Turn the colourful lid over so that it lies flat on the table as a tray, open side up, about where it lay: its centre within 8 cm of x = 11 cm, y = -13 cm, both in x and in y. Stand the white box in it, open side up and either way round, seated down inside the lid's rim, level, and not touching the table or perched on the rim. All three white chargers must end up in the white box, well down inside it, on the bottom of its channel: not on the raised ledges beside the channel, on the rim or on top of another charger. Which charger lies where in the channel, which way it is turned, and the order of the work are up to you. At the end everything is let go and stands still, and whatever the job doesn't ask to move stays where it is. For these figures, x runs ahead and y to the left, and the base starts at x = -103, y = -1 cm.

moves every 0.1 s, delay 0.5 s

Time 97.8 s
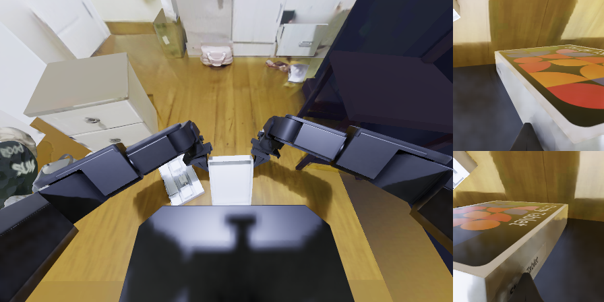C559 R531629309464585460593531482000e607567288 L488630304535585460594470519000e415576277

R491498494499498503500 L510492503501501497500 B505481500
R491499493499498502500 L510492503501501497500 B506481500
R491499492499498502500 L510492503501501497500 B506480500
R491499493499498502500 L510492503501501497500 B506480500
R491499493499498502500 L510492503501501497500 B505480500
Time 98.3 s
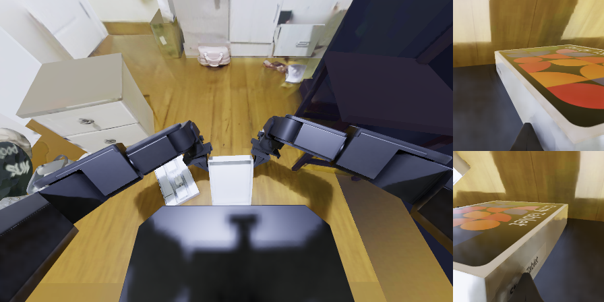C561 R526631305464585461593531482000e602569284 L483633301535585459594470518000e411578275

R491499493499498502500 L510492503501501497500 B505480500
R491499493499498503500 L510492503501501497500 B505481500
R491499493499498503500 L510492503501501497500 B505481500
R491499493499497502500 L510492503501501497500 B505481500
R491499493499498502500 L510492503501501497500 B505481500
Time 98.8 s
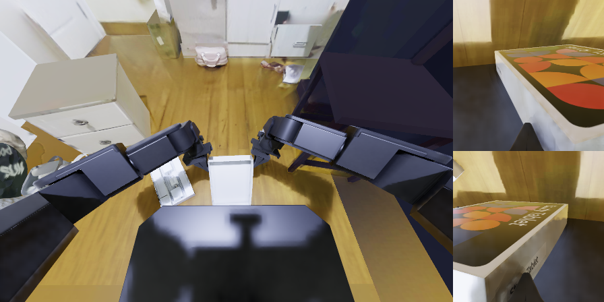C560 R527634309465585460593531483000e603572288 L485635304535585460593470520000e412581277

R491499493499498502500 L510492503501502497500 B505481500
R491499494499498502500 L510492503501501497500 B504485500
R491499493499498503500 L510492503501501497500 B503490500
R490498494499498503500 L510492503501501497500 B502494500
R491499493499498502500 L510492503502501497500
